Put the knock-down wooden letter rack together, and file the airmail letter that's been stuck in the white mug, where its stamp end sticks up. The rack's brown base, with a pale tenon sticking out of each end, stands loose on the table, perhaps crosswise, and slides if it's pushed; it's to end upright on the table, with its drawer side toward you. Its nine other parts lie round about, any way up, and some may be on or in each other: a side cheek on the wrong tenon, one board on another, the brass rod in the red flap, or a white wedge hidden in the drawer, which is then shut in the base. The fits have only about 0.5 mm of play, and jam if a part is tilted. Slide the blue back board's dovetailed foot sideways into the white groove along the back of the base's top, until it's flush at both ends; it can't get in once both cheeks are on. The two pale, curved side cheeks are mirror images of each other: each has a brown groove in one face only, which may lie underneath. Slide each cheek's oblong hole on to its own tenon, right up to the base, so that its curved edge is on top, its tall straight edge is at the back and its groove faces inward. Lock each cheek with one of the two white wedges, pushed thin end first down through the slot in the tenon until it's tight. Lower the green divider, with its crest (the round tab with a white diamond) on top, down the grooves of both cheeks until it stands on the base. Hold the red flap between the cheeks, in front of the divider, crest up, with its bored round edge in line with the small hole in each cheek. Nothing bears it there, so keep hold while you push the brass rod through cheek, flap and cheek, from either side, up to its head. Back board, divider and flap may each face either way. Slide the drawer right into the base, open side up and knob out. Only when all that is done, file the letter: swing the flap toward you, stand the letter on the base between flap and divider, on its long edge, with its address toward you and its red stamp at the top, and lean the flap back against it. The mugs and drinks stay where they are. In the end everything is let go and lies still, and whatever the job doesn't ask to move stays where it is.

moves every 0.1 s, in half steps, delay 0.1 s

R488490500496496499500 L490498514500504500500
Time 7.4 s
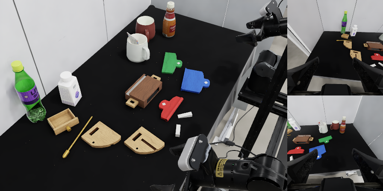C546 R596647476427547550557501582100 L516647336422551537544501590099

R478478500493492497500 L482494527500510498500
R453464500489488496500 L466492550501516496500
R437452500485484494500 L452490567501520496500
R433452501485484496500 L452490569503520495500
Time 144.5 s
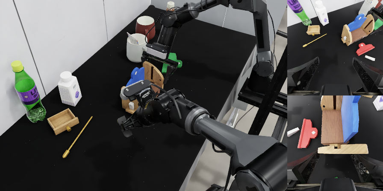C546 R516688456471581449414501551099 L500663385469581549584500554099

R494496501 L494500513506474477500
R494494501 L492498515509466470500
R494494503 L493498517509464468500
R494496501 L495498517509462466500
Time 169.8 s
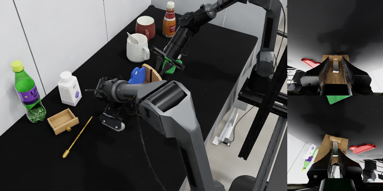C546 R517682454447571453581526447014 L495690420525586545414498551036

R514498490 L504506497
R511502490499496496490 L504506497
R507504491497494492490 L504506497
R503504493496494487490 L504506497
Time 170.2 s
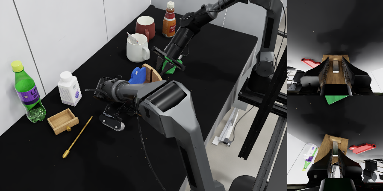C546 R517682454446571454580526446014 L495690420525586545415498552036

R501504496493494481490 L504506497
R499504496491496479490 L504506497
R498506498490496477490 L504506497
R496508501490496475490 L504506497
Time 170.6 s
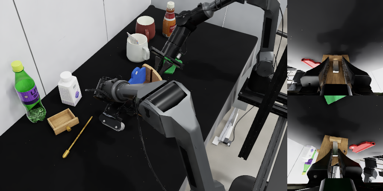C546 R516682454453574451583516446014 L495690420525586545415498552036

R494508503490496475490 L504506497
R494510503492498477490 L504506497
R495510505495498481490 L504506497
R495508505496498487490 L506506497
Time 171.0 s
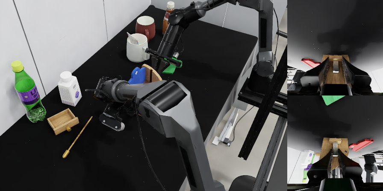C546 R515683455462576447584504446014 L495690420525586545415498552036

R497504505499496492490 L504506497
R497504505 L504506497
R498502502 L504506497
L504506497
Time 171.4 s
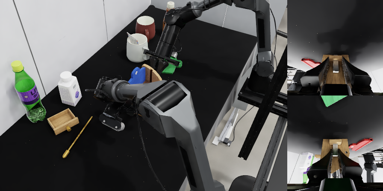C546 R515685455466577446584499446014 L495690420525586545415498552036

R498496502 L504506497
R498496502 L504506497
R498496502 L504506497
R498496502 L504506497
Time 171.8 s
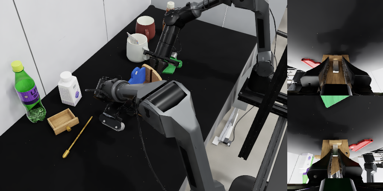C546 R515685455467577446585499447014 L495690420525586545415498552036

R498496502 L504506497
L504506497
L504506497
L504506497
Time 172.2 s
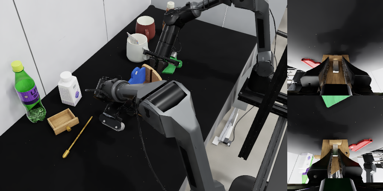C546 R515685455467577446585499448014 L495690420526586545415498552036

L504506497
L504506497
L504506497
L504506497
R500502498 L504506497
R499506496502500500490 L504506497
R501512496 L506506497
R501516496504500497490 L504506497
R501520496 L504506497
R501524494504500497490 L504506497
R501526496 L504506497
R502528498 L506506497
R502526498 L504506497
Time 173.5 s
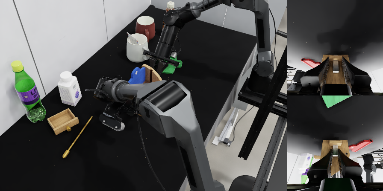C546 R515685455467578446585500448014 L495690420525586545415498552036

R502524498 L504506497
R501516496 L504506497
R499508496 L504506497
R499506496 L504506497
R499502494 L504506497
R499502494 L504506497
R499504494 L506506497
R499504494502500500520 L504506497
R499504496502500500520 L504506497
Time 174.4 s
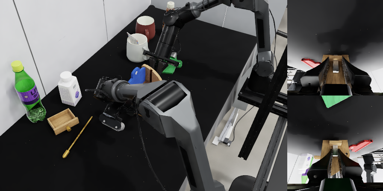C546 R515685455468578447585499447017 L495690420525586545415498552036

R501504496502500500515 L504506497
R503502495 L504506497
R503500495 L506506497
R503500495 L504506497
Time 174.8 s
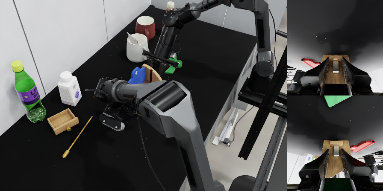C546 R514686455467579448585501447032 L495690420525586545415498552036

R504500497 L504506497
R503500495 L504506497
R504500497 L504506497
R504500497 L504506497
R504500497 L504506497
L504506497
L504506497
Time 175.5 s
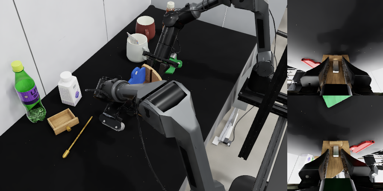C546 R515686454467579448585500447032 L495690420525586545415498552036

L504506497
L504506497
L504506497
L504506497
L504506497
L504506497
L504506497
R503494506 L501506496498498500521
R506490513 L497508494500496498521
R514474524 L492498491500496498517
R520458533 L481468497504492501500
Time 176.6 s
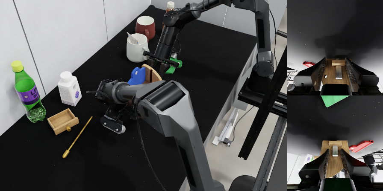C546 R516685454468579447585500448032 L496694418528587541416501555055

R525448542504500501500 L472438490507490503500
R528444548509498503500 L468416481507490503500
R529454542513492506500 L466394479507494507500
R530466534517488507500 L465382483510496511500
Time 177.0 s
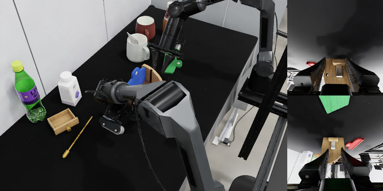C546 R520677459468580448587502450032 L495690415528587540417501556055

R528478522522482509500 L471386497513500518506
R529484517524478510500 L479392508514504522507
R533488515529474514500 L487398518515510528500
R533488515531470515500 L494400525515514532500
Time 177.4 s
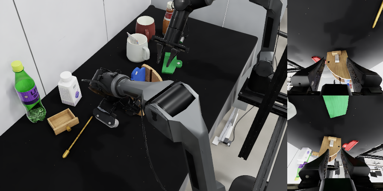C546 R524673461469583453590511459032 L492680414523589540421493560061

R531490515533468517500 L501404530516520536500
R527490518535468517500 L504408534516522538500
R525494518535468517500 L510416535514526538500
R523494518535468518500 L514422536514526536500
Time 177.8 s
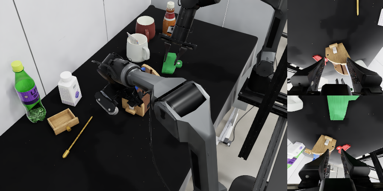C546 R531670461471588462595524482032 L495671418514591539436478574061

R519494519535468518500 L520432533512528535500
R517494519533468519500 L524438533510528535500
R515494520533468519500 L526448532509530533500
R515494518535468518500 L526456532507530533500
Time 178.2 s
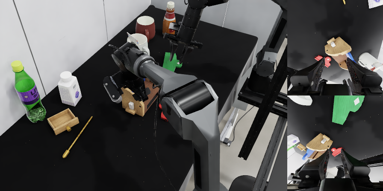C546 R536669462470591470594533504032 L502669421507594534458472586061

R515492518535468518500 L529464530505530530500
R513492518535468518500 L531470527505530528500
R511492520535466518500 L532478523502532526500
R509492521533466519500 L532486521500532526500
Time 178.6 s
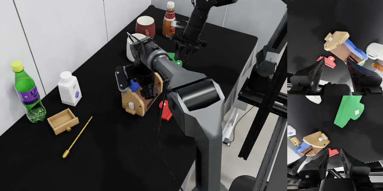C546 R539668462468592478589537525032 L508670424501595530480471594061

R509492519533466519500 L533492517498532525500
R509492519535466518500 L534496513496532523500
R507490517535466518500 L534500509494532523500
R505488517535464518500 L534504507494530523500
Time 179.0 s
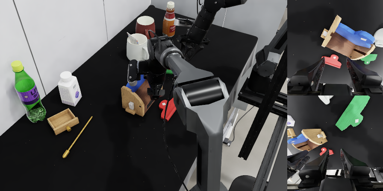C546 R543667463463592487578538550032 L516674426494597523510478597061

R505488517535464518500 L533504505491530522500
R505488517535464517500 L531504503491530522500
R503488516533466517500 L529502503493530521500
R503488516533466517500 L525502502493528521500
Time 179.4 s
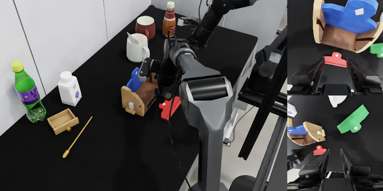C546 R546666464459591494563533571032 L522679426485597517534489594061

R500486514533464519500 L519500503497522517500
R500486514535464518500 L515496506498518514500
R500486512535464518500 L510494509502512510500
R498484512535464517500 L506492511504510510500
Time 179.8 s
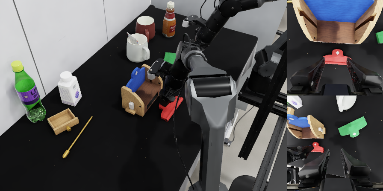C546 R549665464453588500545524586032 L526683426478597513549499587061

R498484512533468517500 L500494510505506505500
R496484511531470515500 L498494511507502503500
R493486509525476514500 L496492511508500501500
R493486509524476512500 L496490515510498500500
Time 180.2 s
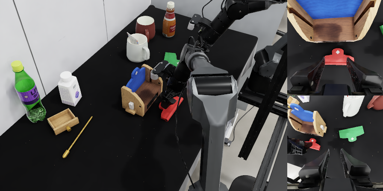C546 R550664464448586504528513595032 L527686425475596511555505584061

R493486509525476514500 L495490517512496500500
R491488508518484511500 L494486515512494498500
R489488508516486512500 L494482513512492498500
R489486508514488510500 L494480513512492496500
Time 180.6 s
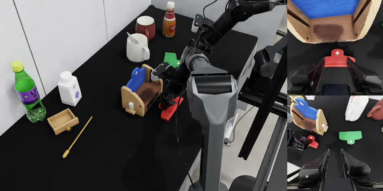C546 R551664464445584506518505598032 L527688426474596511557506582061

R491488508512488510500 L494478513512492496500
R489488508512490510500 L494476513512492496500
R489488508508494509500 L494474511512490496500
R487488506505498507500 L494474511513490496500
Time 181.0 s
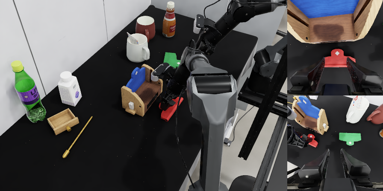C546 R551664464444582506513501599032 L527688426474596511557506582061

R487488506505498507500 L494474511513490496500
R487490506503500508500 L496476511512492496500
R489490506503500506500 L497480507508494499500
R493494505 L499486504506496499500
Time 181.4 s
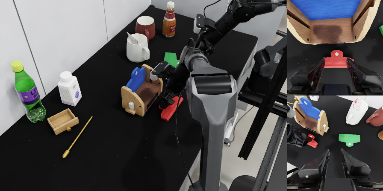C546 R550663465442581507512500599032 L526686427474596514555502584061

R494496503 L501490504
R496496503 L501494504
R496498503
R498498500
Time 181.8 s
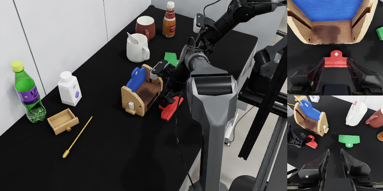C546 R550663465441581507511499599032 L526685427474595515554501584061

hold
hold
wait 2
L496508503
L491518506500498500500
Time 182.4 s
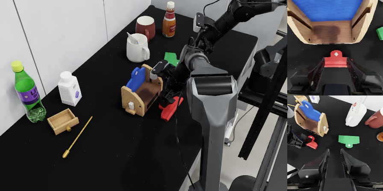C546 R550662465441580507511499599032 L526685427474595515554501584061

L487528508
L487538506500498500500
L489538506
L490534502
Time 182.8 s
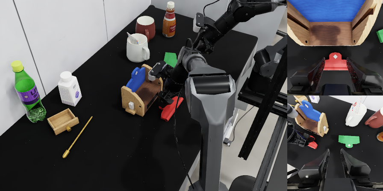C546 R550662465441580507512499599032 L525688430475595518552498585061

L491534495
L491534493
L491534493
L491534493
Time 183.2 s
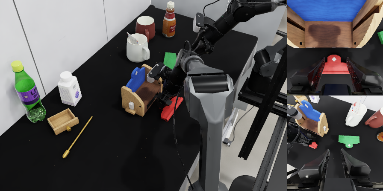C546 R550662465441580507512499599032 L524691431475595519552497585061

L492530491
L492528491
L494524489494500501491
L496520488494500501491
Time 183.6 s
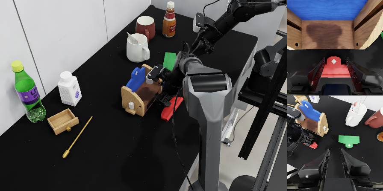C546 R550662465441580507512499599032 L523693431475595519552497585058

L496518488494500501495
L496518488494502501500
L498518488494502501500
L498514490
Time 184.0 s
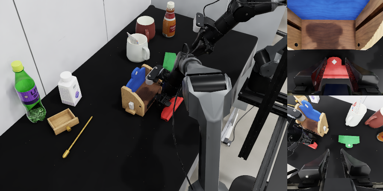C546 R550662465441580507512499599032 L523694430475595518552498585053

L499510494496502503460
L498504498498502502460
L500502498500500500460
L500502498500500500460
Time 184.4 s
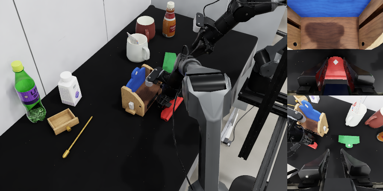C546 R550662465441580507512499599032 L523695430475595517552499585043

L500502498498500500460
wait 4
L500490500
L500476502502500500490
L502456502
L502434502502502500490
L502416498502506498490
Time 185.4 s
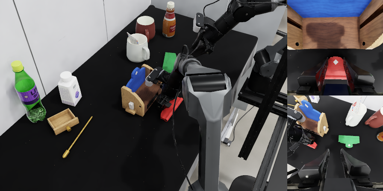C546 R550662465441580507512499599032 L522693429474595515553501585043

L501408496504510497490
L502422486501516496490
L498436478499520494490
L497448472499528494490
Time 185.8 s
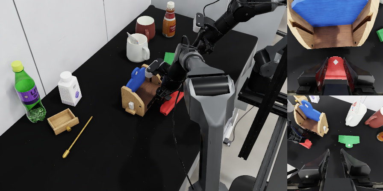C546 R550662465441580507512499599032 L522682427477596515560502580043

L498454466499532494490
L501462457499540494490
L501466455501544494490
L502474453501546494490
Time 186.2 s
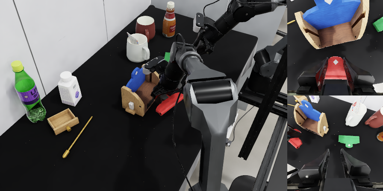C546 R550662465441580507512499599032 L521678419483597516575503566043

L505478455503548493490
L505482459507548495490
L506486461510548496490
L508492462512548498490
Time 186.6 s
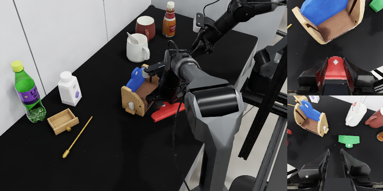C546 R550662465441580507512499599032 L521677410491598518590501544043

L508496464512548498490
L509500466514546500490
L507504468514544500490
L506506475514536502490
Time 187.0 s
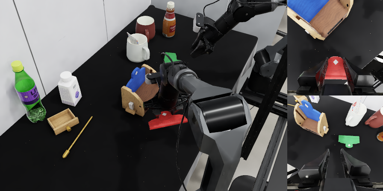C546 R550662465441580507512499599032 L522679403496598522598499522043

L507508481514532502490
L506510487515524504490
L505512491514520502490
L501522496512516502490
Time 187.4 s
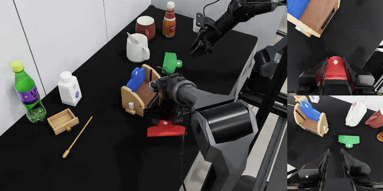C546 R550662465441580507512499599032 L523684398500597526600499503043

L502530500511512502490
L501520506508506501490
L499520508508502501490
L500522510506500499490
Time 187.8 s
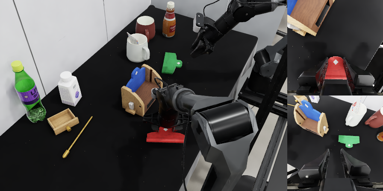C546 R550662465441580507512499599032 L523688396501596528600500497043

L500524510
L500520510
L500510510506498499490
L499506508506498499490
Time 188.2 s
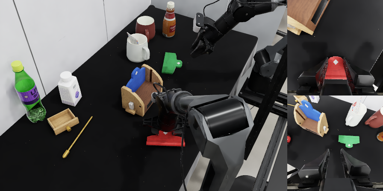C546 R550662465441580507512499599032 L523693396502596528600500496043

L499508508506498499490
L499510508
L497510509
L497506509
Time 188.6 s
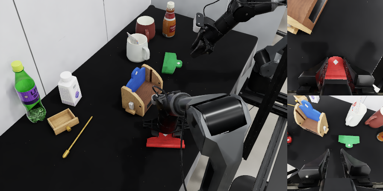C546 R550662465441580507512499599032 L523695396502596529600500496043

L499504508
L499504506
L499504506
L499504506
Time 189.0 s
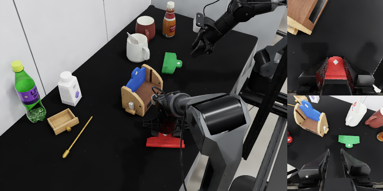C546 R550662465441580507512499599032 L523695397502596529600500496043

L499504506
L499504506
L499504504
L499504504
L498504502
L498504502
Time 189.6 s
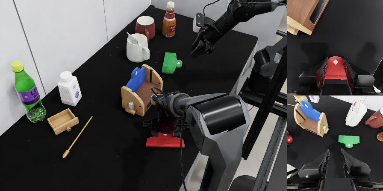C546 R550662465441580507512499599032 L523695397502595530600499496043

L498504502
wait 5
L500502500500500500518
L500502498500500500518
L498492498500500500515
L499480496
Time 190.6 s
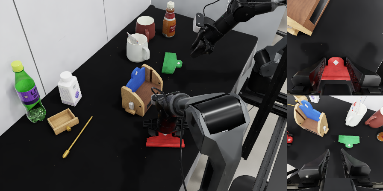C546 R550662465441580507512499599032 L523695397502595531600500496059

L500456490
L499432484
L492408487502498502500
L484396490504496501500
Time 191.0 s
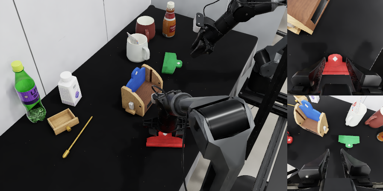C546 R550662465441580507512499599032 L523691395503596529600498496059

L466402502506488501540
L453412508508484501540
L436432517508478501525
L425444523511478502506
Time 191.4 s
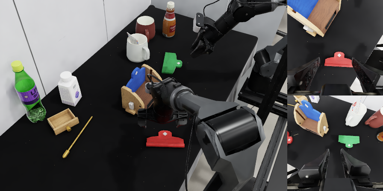C546 R550662465441580507512499599032 L516678396500595532600499503098

L433458521508480501500
L430468520508480501500
L426472520508478501500
L418472522511478502500
